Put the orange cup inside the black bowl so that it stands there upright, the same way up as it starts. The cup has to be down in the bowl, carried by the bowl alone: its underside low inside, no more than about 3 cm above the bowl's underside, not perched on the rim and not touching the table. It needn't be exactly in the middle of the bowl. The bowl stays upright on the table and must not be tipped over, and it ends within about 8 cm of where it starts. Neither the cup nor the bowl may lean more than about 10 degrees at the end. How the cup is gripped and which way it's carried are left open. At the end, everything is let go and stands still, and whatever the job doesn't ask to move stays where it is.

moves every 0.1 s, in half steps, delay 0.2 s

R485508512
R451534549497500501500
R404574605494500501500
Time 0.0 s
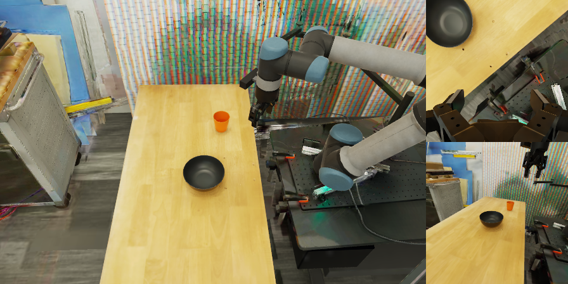C549 R540701455500600500563500577085

R364626674491500504500
R383614655492500502500
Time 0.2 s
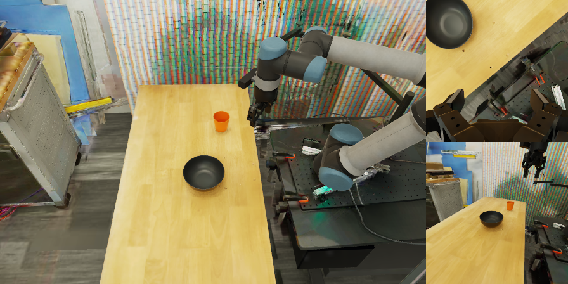C549 R538702457499600500563501577085

R378656704491500504500
R416624658493500503500
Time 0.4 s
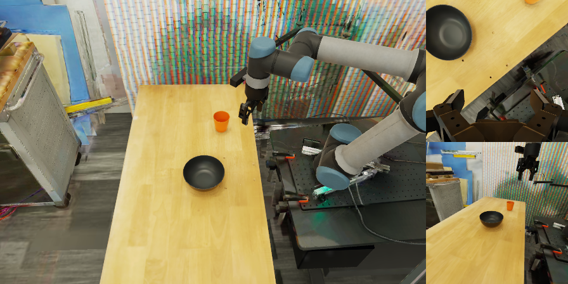C549 R530708465499600498563502577085

R420666702492500505500
R446632655493500503500
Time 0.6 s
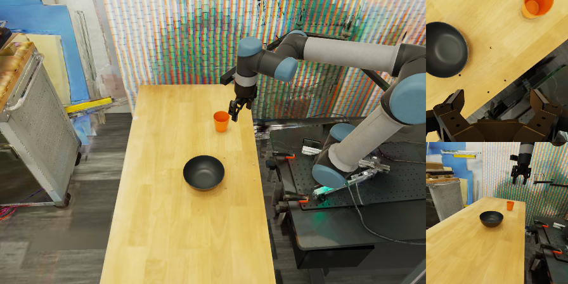C549 R523716476498600496563504577085

R454670692492500505500
R472692709491500506500
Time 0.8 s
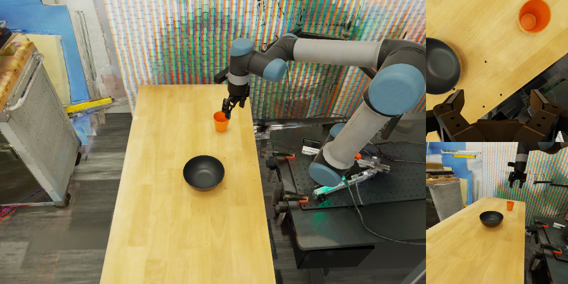C549 R517724487497600495563506577085

R485658669494500506500
R499660662494500506500
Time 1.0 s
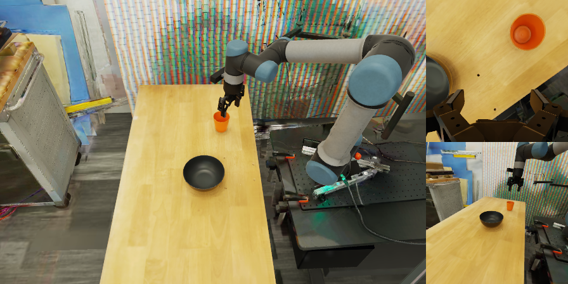C549 R514733498496600494563507577085

R507628625495500504500
R510594586
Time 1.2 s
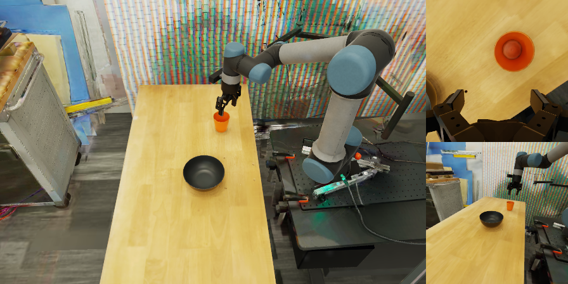C549 R512743510494600493563509577085

R511562551
R508536526
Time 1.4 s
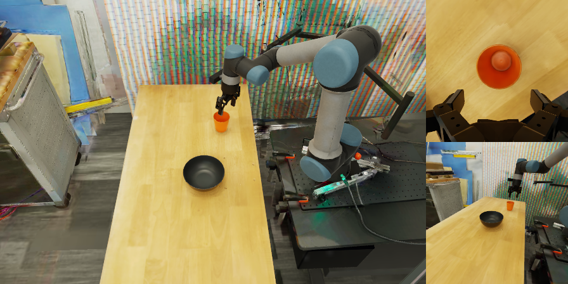C549 R512751518493599492563511577085

R505520510
R505512503
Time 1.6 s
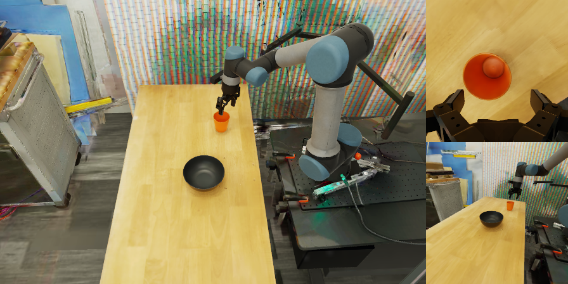C549 R513755523492599492563511577085

R506510499
R504508498
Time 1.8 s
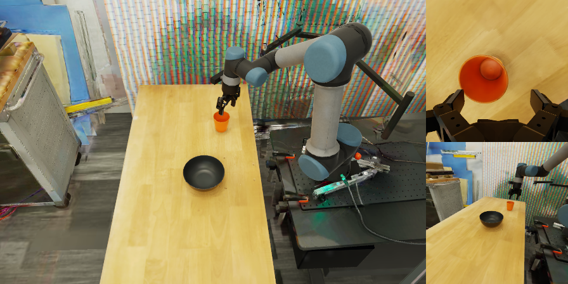C549 R513756524492599491563512577085

R504504498
hold
